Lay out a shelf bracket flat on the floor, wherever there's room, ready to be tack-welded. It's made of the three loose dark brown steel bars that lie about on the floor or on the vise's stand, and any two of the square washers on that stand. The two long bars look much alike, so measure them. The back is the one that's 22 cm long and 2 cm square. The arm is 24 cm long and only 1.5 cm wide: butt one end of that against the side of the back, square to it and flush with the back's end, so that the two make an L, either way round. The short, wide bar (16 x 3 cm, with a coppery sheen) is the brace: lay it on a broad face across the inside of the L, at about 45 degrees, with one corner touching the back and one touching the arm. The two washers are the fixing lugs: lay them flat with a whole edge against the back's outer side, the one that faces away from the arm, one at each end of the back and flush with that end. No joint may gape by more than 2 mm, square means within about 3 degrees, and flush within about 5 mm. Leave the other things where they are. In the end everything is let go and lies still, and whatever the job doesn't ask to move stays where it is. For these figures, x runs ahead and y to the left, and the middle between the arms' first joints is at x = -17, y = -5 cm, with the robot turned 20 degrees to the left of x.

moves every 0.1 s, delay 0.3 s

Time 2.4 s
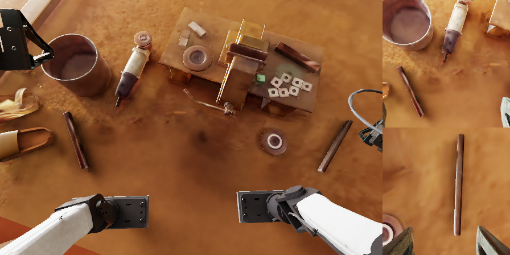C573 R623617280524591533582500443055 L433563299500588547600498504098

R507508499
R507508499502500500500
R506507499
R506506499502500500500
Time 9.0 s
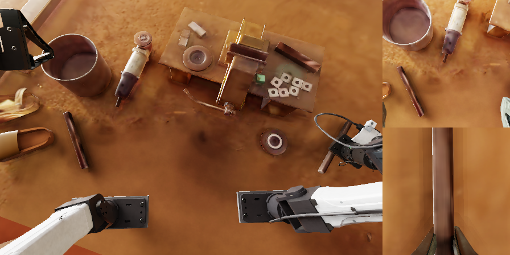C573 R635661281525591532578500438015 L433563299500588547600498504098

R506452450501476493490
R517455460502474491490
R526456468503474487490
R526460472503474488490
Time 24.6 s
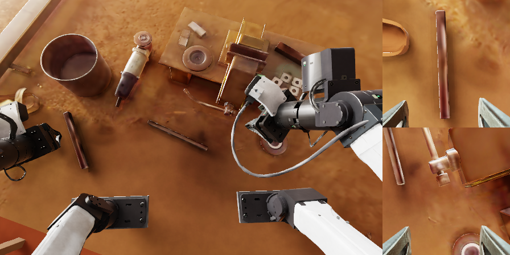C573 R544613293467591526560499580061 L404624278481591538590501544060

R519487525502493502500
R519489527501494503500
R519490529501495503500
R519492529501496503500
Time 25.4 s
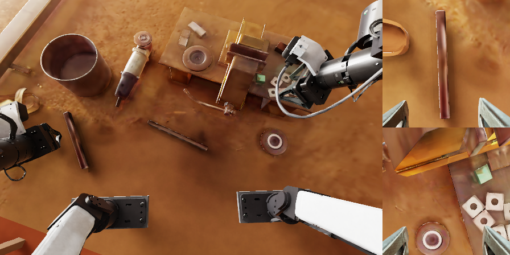C573 R563605312466591524557500582065 L404624278481591538590501544060

R517497523
R523498530500500503500
R514500520
R514500520
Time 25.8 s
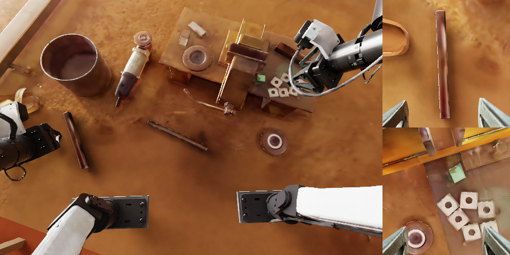C573 R569604319466591525556499583065 L404624278481591538590501544060

R518500522500500503500
R524502528
R525506527
R524506526500500503500
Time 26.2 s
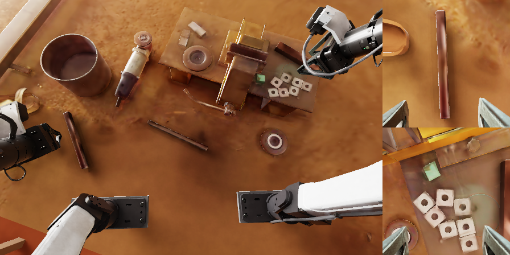C573 R578603330467591525557498582065 L404624278481591538590501544060

R520506523
R517507519
R514507516499499503500
R511507513499500503500
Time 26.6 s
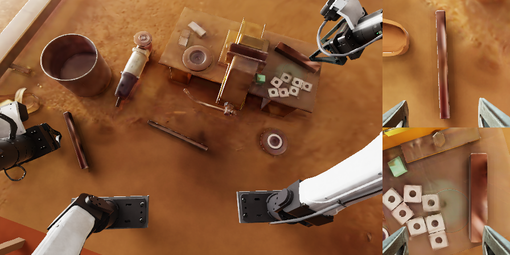C573 R588605340467591526559498581065 L404624278481591538590501544060

R508507511499500503500
R504506506499500503500
R503506505499500503500
R502506504499500504500
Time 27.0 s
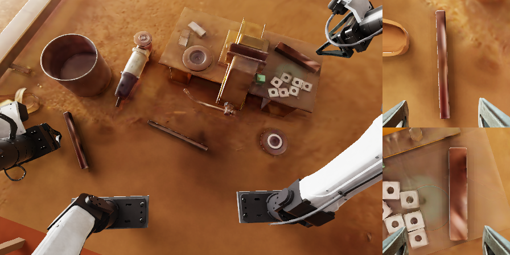C573 R594606346468591527559498581065 L404624278481591538590501544060

R502507504498500504500
R502507504498499504500
R502507505499499503500
R502507505499500503500
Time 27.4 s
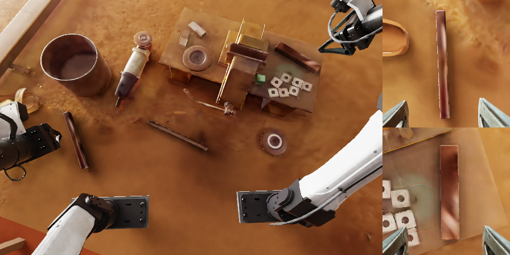C573 R597607348468591527560498580065 L404624278481591538590501544060

R499506502499500503500
R497505500499500504500
R496504499498500504500
R496504499498500504500
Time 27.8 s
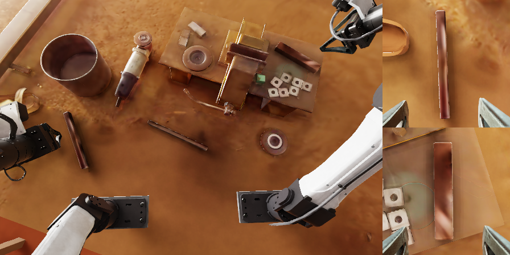C573 R599608350468591526559498580065 L404624278481591538590501544060

R496504499499500503500
R496505499499500503500
R496505497498500503500
R496505497498500503500
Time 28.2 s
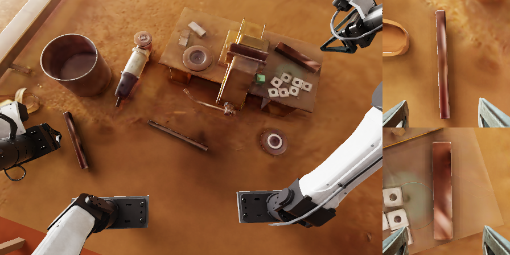C573 R599608350467591526559498580065 L404624278481591538590501544060

R498505498
R499504498
R499503498
R499502498
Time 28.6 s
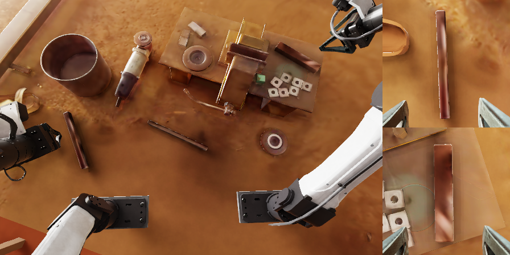C573 R598608350466590526559499580065 L404624278481591538590501544060

R499501499
hold
hold
hold
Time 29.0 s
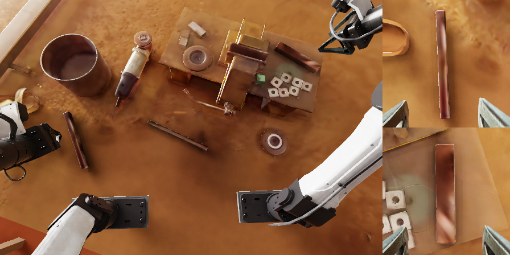C573 R598609350465590525559501580065 L404624278481591538590501544060

hold
L503513500498500498500
L506526499496500495500
L505538503494501494500
L503544507494501493500
L503535507495500495500
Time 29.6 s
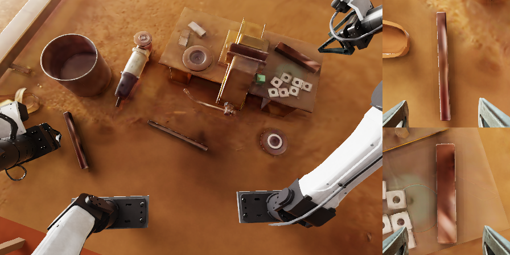C573 R598609350465590525559501580065 L404626278480590538590501544060

L503535507497500496500
L499537509499499499500
L501533506498499498500
L505535502497499497500
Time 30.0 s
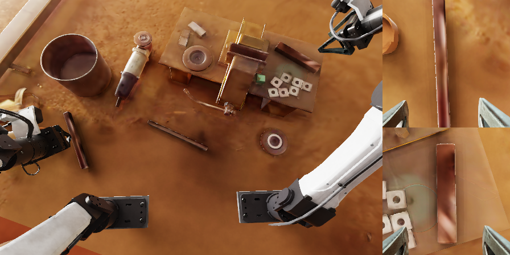C573 R598609350465590525559501580065 L403638280484592535590499544060

L502533505499499499500
L503532503
L506529500498500498500
L504524502
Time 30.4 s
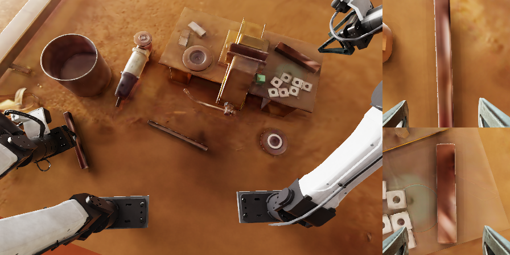C573 R598609350465590525559501580065 L400648283482591536589500545060

L505522502499500499500
L505520501
L506516500
L506514500499501498500
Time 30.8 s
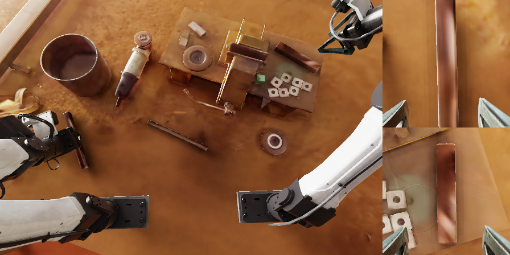C573 R598609350465590525559501580065 L399655284480591537589501545060

L505512502
L505513501500501499500
L504513502
L505513501
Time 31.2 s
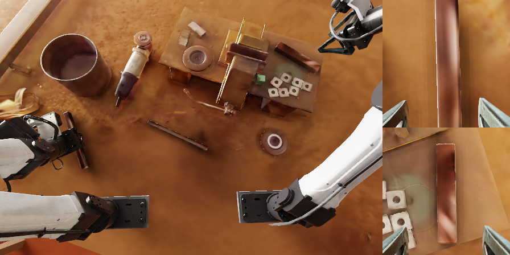C573 R598609350465590525559501580065 L398659284479590537589502545060

L506510500
L505506501
L505505502
L505504502
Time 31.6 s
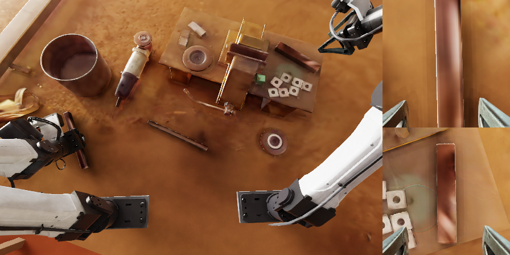C573 R598609349465590525559501580065 L398662285479590538589502545060

L505505501
L504503502
L503502502
L501500502
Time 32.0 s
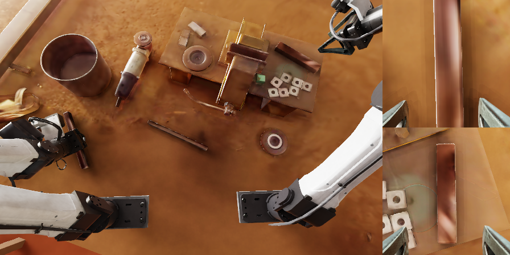C573 R598609349465590525559501580065 L398663285479590538589502545060

hold
hold
hold
hold
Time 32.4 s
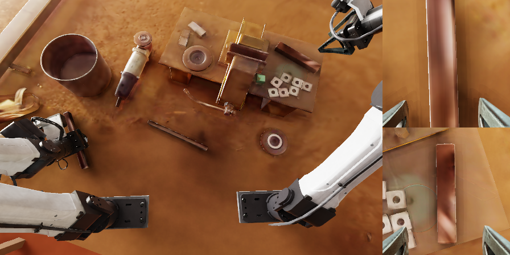C573 R598609350465590525559501580065 L399663285480591537589501545060

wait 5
L500500501501500500460
L499500501501500500460
L499500501500500501462
L499500500500500501479
L499500500500499501481
L499500500500499501481
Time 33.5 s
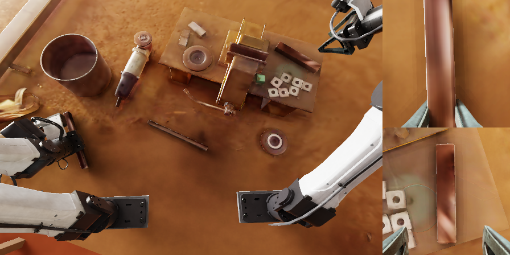C573 R598609350465590525559501580065 L400663285481591538590500545020

L499500500500500501481
L496490503502500503490
L493481506503500504490
L502470507504502505490
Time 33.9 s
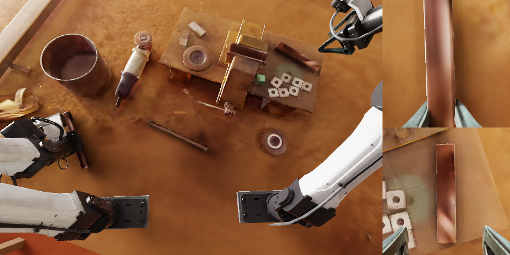C573 R598609350465590525559501580065 L400663285481590538589500545020

L511461509505503505490
L525456510506505505490
L537457506505505503490
L545458505505505502490
